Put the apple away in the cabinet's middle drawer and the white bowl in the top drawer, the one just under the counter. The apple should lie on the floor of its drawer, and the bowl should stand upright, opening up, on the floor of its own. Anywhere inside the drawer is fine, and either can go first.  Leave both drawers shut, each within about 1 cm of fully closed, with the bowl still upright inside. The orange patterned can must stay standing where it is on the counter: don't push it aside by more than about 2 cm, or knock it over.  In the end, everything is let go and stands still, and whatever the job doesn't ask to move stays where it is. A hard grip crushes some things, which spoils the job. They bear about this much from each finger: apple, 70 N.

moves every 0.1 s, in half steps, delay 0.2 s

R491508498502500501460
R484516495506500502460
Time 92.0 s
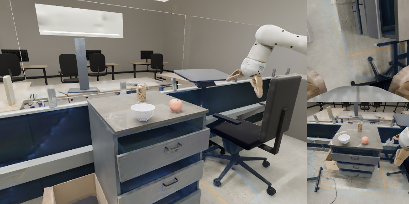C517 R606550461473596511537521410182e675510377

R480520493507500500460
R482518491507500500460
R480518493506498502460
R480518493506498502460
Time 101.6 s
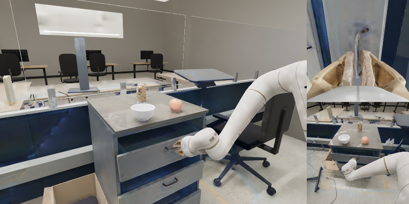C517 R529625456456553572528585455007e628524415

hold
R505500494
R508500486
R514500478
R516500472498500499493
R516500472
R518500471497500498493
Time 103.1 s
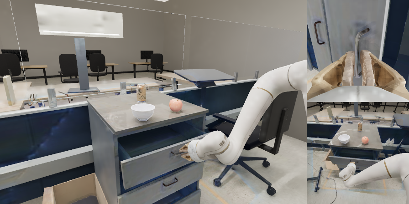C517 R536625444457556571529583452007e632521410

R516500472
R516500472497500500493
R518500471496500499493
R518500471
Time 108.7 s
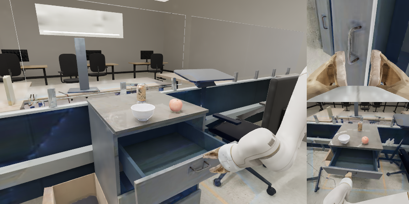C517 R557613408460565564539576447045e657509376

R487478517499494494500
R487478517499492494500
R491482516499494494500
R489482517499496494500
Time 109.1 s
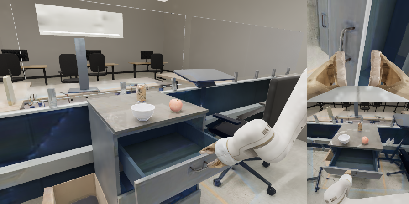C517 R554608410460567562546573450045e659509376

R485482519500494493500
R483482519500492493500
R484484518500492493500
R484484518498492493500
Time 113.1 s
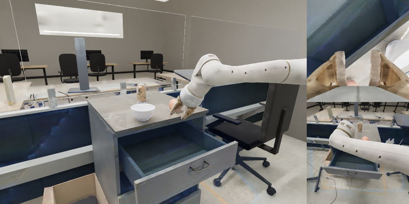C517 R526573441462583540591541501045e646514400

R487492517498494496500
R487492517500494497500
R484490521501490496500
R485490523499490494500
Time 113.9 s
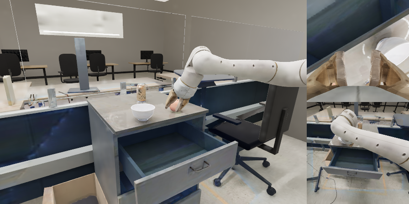C517 R520567448462586535593535514045e639517406

R483492522501490496500
R482492524501488496500
R482490524499490494500
R483492522498492496500
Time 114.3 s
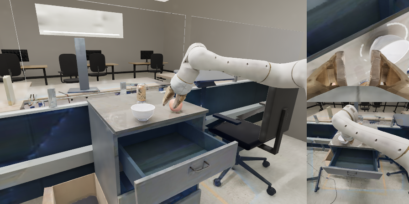C517 R517564452463587532592532522045e635519409

R481492521500490497500
R483492525501490496500
R482492524499490494500
R480494523498490496500
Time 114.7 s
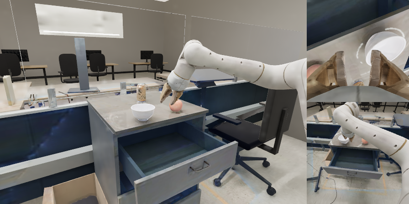C517 R514561455463588530591529529045e630520411

R483494522500490497500
R483498522500490497500e472502504
R483500522500492497500e470500502
R482498524502494497500
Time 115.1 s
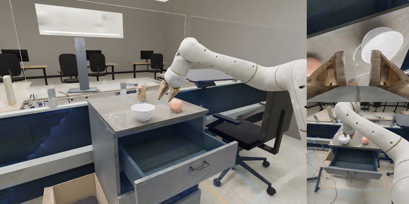C517 R511559459463589526590527536045e625522414

R483500519501492496500
R485504516500492497500
R488504516500494497500
R491504516
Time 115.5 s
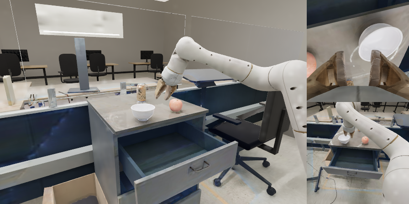C517 R508558463464590525588524541045e620523415

R489508511
R490512510498498499500e488494496
R493514510e492492494
R496508512
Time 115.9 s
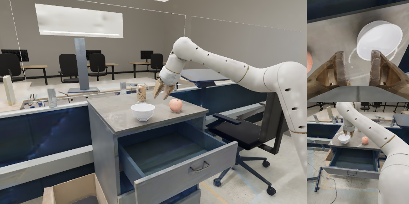C517 R505559464464590523587524543045e617524416

R495506506503498500500
R494508508
R494510508
R494512508
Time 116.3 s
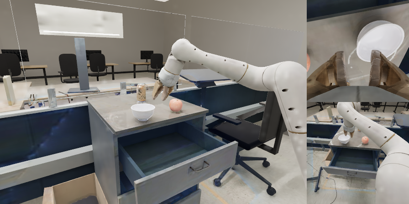C517 R505560466464590523587523544045e615523415

R494510511500498500500
R494510511
R494512511
R496512509e491496496
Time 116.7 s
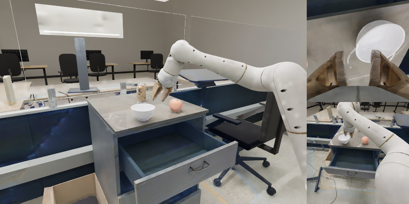C517 R503562466464590523586523545045e614524416

R497510510e492494494
R500502507
hold
hold
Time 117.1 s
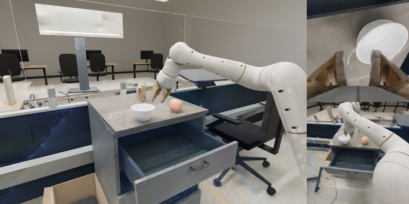C517 R503564467464591522586523545045e613524415

hold
R495510506
R491522508
R491530508
R491532508
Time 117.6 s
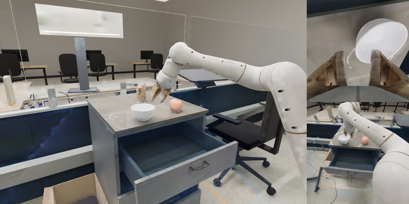C517 R502564468463590523586523545045e613524415

R490532507
R488534509
R491532508
R491530508
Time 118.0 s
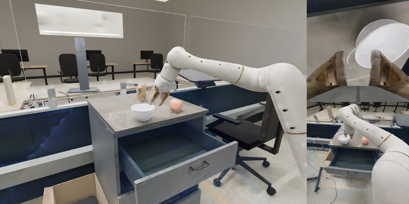C517 R500569469463590523586523545045e612525416

R491532508
R492528507
R494526505
R494522505
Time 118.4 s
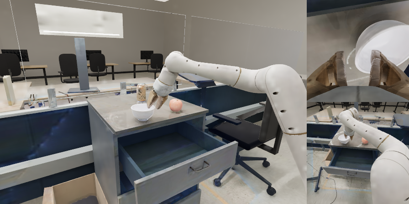C517 R498574470463590523586523545045e611526417

R496516505498498499460
R498510503498498499460
R500506503498500499468
R502504501501502498488
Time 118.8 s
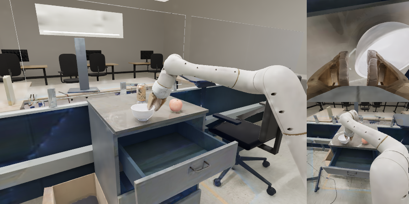C517 R497577471463590522586523546022e610527418

hold
hold
hold
R501492498
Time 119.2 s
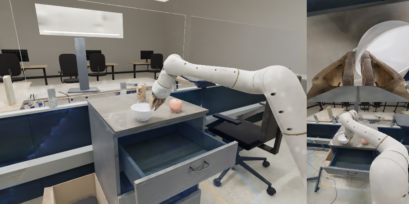C517 R497577471464590523586523546005e609527418

R502480497
R504474495
R507468490
R513470487
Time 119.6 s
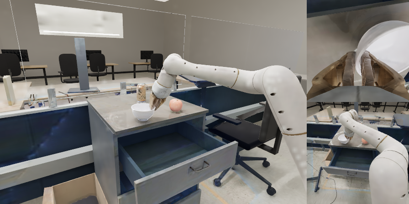C517 R497576471465591523586522546005e609527418

R515470484
R516470482
R514476488
R514476488
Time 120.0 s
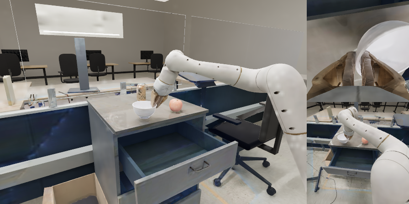C517 R500572468465591523586522546005e611525417

R517476485
R518472483
R515476487
R509484492
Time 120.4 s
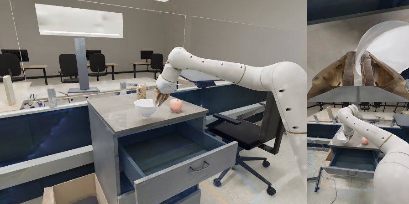C517 R502569466465591523586522546005e614523415

R502490497
R501492498
R501492498
R501492498
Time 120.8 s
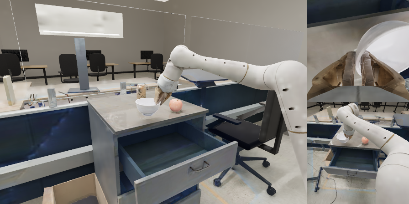C517 R504567464465591523586522546005e616522414

R501492498
R500494500
hold
hold
hold
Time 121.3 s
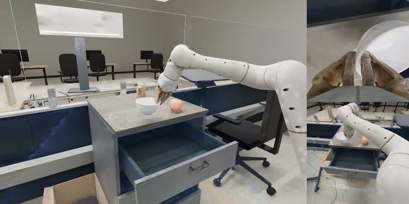C517 R504567464464591523586522546005e617522414

hold
R507500490500498500496
R515500481500494500496
R518498476499494502496
R520498477500494500496
R520500477500494500496
R518500476
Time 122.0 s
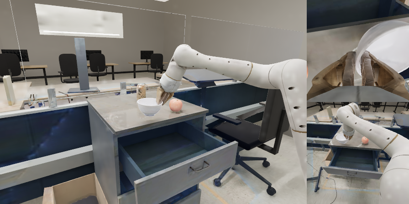C517 R507567460464591522585523548005e620521413

R518500476500494500496
R518500476500494500496
R517500478500494500496
R517502478500494500496
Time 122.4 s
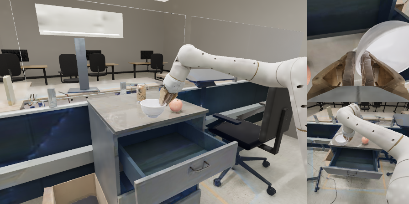C517 R510567456463591520583522551005e625519411

R518504476500494500496
R518506476500494500496
R518506476500492500496
R517506478500492500496
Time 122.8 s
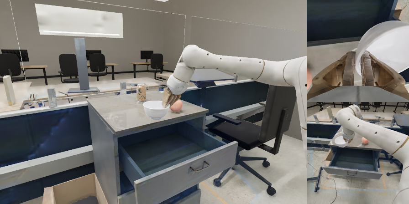C517 R514567451462591519581522555005e630517409

R516510482500494500496
R515516484499494502496
R515520481500492500496
R516520482500492500496
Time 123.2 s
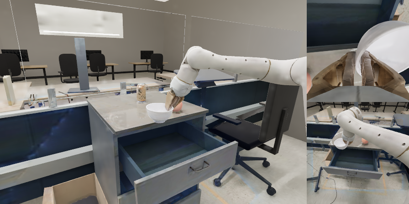C517 R517569447461591517578522559005e635516407

R513518483500492500496
R511522489
R507528490500494500496
R506530492500492500496
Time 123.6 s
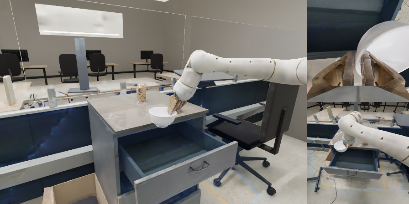C517 R519573443460591515575522563005e638515405

R506530495500494500496
R506530495498494499496
R504532498
R500534500500496500496
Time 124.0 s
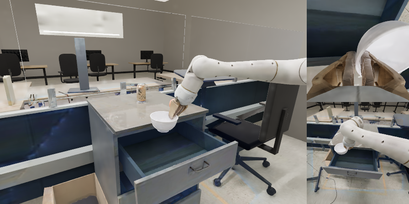C517 R521578442460591513572522566005e640515405

R499536502500494500496
R502536501498494499496
R500536503
R499536502498496499496
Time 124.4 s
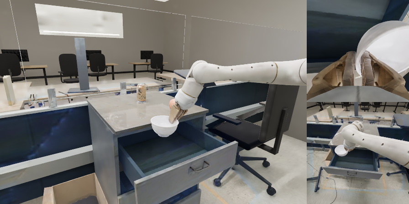C517 R521583442459590512569522569005e641516405

R498536503500494500496
R498536503
R499536504498496499496
R498536503
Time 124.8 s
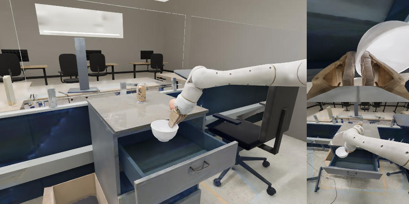C517 R520589442459590511567523571005e640517407

R498536503498496499496
R498536503
R498536506
R498536506500498500496
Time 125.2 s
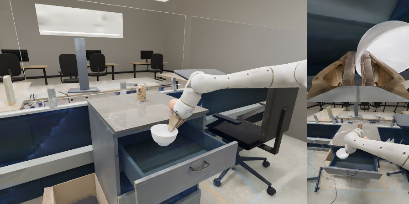C517 R520595443459591509565523572005e639518408

R496536505
R498536503498496499496
R496536505
R495536506
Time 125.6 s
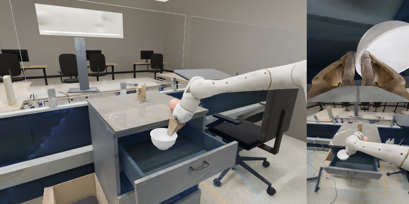C517 R519601444458590509564522573005e638519410

R497536508
R498534506
R498534509
R497536510
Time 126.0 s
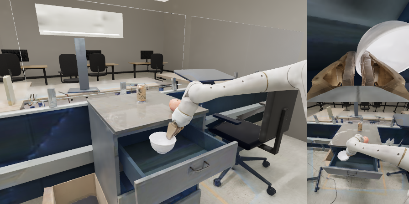C517 R518606445458591508563523574005e636521412

R497536510
R497536508
R497534508
R497536508
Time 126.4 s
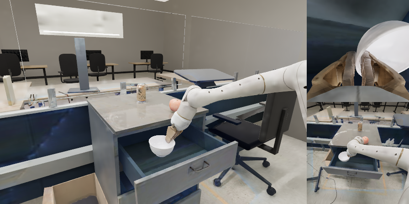C517 R518612447458590508564523574005e635522414

R496536509
R494536508
R494536508
R495536506
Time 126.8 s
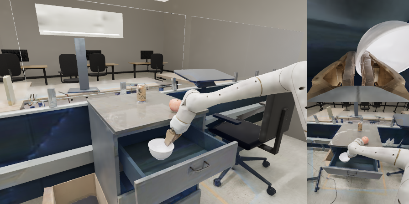C517 R517617448458590508564523574005e633524416

R497536508
R496534505
R496532505
R496528505
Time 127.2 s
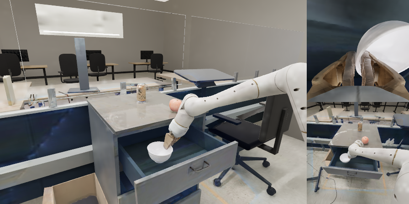C517 R516623450458590508564523574005e630526419

R498526506
R496524505
R498522503
R499522502
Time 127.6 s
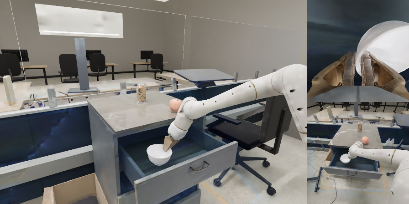C517 R515627451458591508564523574005e629527420

R499520502
R500520500
R500518500
R500518500
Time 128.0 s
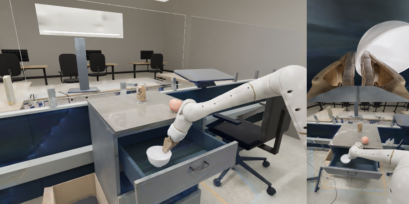C517 R515630452458591508564523574005e628529421

R500516500
R500516500
R500516500
R500518500
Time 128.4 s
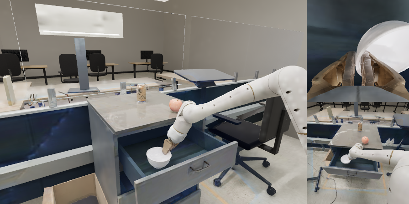C517 R515632452458591508564523574005e627529422

R500518500
R500518500
R500516500
R500516500
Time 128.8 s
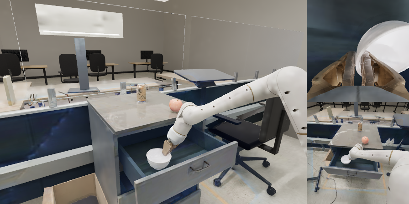C517 R514634452458591508564523574005e626530423

R500512500
R498510499500498500532
R498508499500498500532
R501508498498498499523
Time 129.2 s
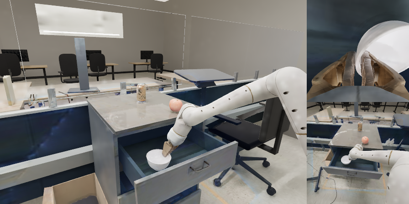C517 R514635452458590508564523574009e626530423

R501508498498500499505
R503510500
R503508500
R503504500
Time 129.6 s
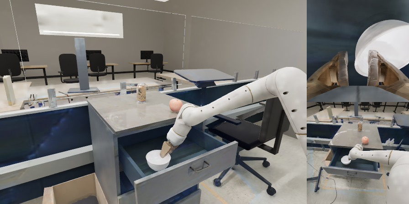C517 R514635452458590508563523574035e626530423

hold
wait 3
R506490499
R510478497
R511468499
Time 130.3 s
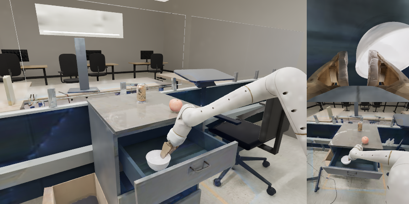C517 R514636452458591507563523574036e626530423

R511466499
R510470497
R510470497
R510468497503500500500
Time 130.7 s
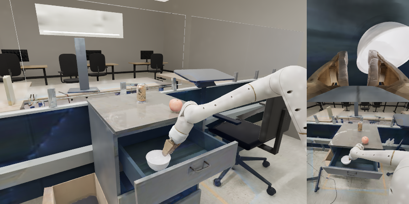C517 R517632452459591507563523574036e629529421

R511466499504502501500
R511466496
R512466497
R512466497503502500500
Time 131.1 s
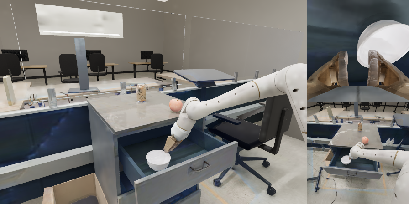C517 R519627451459591509564522574036e632526419

R511466499
R511466496504502501500
R507476498
R508476493504502501464
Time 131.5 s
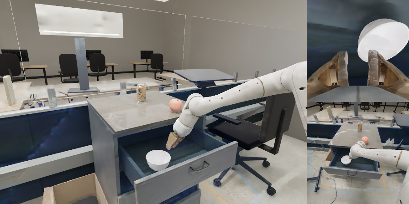C517 R522621451459591511565521573036e635524416

R510474490504502501464
R511468489504502501478
R513470490504504501500
R514470488504504501500
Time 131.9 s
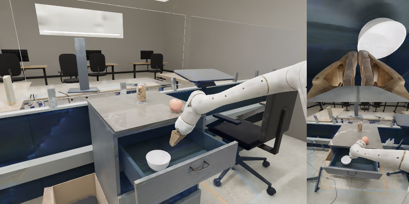C517 R524617450459590513566519572001e638522413

R513470487507504500500
R511468489507504500500
R506478489
R505484484
